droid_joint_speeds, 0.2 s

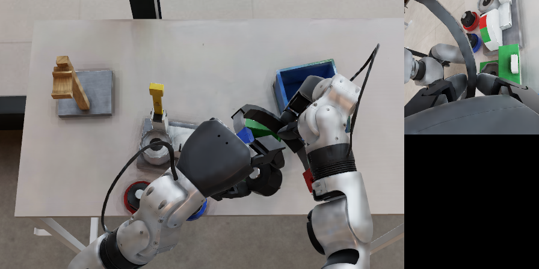R joints -67 -27 26 52 -37 45 65, 360 -141 137, -41 68 -61, 77 -10 -63, 9, tips -23 79 126, -23 96 123, -56 47 56. L joints -44 7 -33 -28 49 26 -37, 251 -84 271, 0 -60 -80, 49 -70 52, 43, tips 13 52 126, 12 103 132, 44 34 51. Camera 39 1 1029, 34 -1 -94, -3 -100 0

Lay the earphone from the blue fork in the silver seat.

[0.00, 0.00, 0.00, 0.00, 0.00, 0.00, 0.00, 1.00, 0.000, 0.000, 0.000, 0.000, 0.000, 0.000, 0.000, 0.000, 0.000, -0.24, 0.15, 0.38, -0.41, -0.12, 0.22, -0.58, 0.75, 0.000, 0.000, 0.000, 0.000, 0.000, 0.000, 0.000, 0.000, 0.000]
